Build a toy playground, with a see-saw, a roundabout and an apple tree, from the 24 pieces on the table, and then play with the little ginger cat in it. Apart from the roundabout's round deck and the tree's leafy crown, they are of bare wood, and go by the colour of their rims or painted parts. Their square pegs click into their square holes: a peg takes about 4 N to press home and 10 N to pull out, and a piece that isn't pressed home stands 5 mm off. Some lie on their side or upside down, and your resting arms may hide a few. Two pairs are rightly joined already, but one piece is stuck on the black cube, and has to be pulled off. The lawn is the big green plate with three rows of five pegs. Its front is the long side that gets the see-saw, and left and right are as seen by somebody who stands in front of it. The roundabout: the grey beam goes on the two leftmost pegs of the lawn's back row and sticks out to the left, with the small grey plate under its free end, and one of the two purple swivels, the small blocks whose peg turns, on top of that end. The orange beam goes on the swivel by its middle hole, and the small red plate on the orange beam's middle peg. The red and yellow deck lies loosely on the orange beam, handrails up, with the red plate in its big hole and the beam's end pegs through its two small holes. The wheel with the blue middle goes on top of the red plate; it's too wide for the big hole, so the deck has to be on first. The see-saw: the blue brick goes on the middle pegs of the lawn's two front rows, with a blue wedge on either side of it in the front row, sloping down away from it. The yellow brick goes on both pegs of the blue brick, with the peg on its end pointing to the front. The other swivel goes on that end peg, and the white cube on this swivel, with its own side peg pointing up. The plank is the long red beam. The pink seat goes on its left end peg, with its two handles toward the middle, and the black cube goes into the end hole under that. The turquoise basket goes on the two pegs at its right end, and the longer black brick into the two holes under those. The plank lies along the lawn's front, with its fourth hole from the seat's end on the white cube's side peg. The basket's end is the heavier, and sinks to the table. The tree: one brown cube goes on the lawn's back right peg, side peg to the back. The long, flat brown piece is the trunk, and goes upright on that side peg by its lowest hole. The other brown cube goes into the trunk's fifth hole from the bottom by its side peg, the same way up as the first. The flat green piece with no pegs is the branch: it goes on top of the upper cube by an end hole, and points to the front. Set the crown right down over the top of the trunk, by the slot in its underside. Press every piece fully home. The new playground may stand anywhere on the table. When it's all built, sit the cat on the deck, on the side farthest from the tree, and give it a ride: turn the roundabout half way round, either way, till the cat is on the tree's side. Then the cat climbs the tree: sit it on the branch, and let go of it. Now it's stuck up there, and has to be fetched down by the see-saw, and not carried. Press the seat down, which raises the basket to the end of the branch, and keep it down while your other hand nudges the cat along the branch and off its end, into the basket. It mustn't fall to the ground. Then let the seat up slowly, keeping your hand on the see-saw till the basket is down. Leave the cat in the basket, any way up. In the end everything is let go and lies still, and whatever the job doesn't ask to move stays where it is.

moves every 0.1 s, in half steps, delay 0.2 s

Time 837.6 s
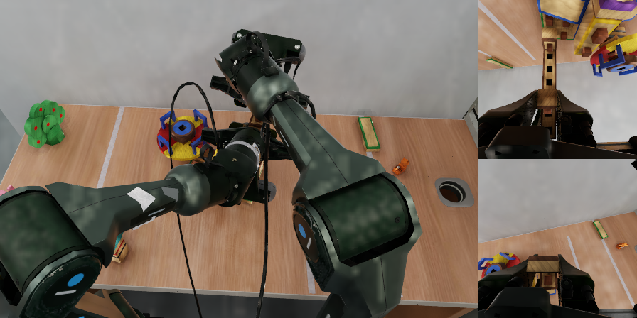C555 R516629377514585551596501472031 L513636368520554582403498524031

R485524447476504505490 L495488516500498508490
R485522447476504505490 L497488514498498504490
R485522447476504505490 L497490514496498500490
R485522447476504505490 L493492514502502502490
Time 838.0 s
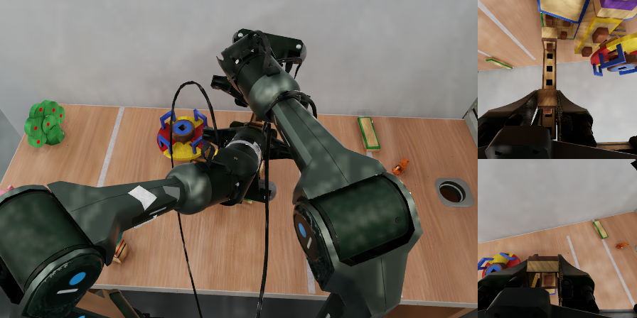C555 R516629377513585551596502472031 L513636368519555581403498524031

R483522447476504505490 L491492517508506506490
R483522447476504505490 L491492515512500501490
R483522447476504503490 L491490513516494497490
R483522447478504503490 L493490512514488499490
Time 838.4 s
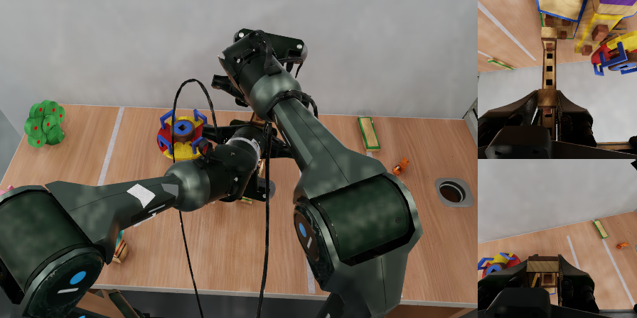C555 R516629377513585551596502472031 L513636368521554581404497527031

R483522447476504503490 L497488512514484503490
R483522447476504503490 L497488512504484500490
R483520449478506505490 L497488512496488498490
R485524447478508505490 L495488512496496500490
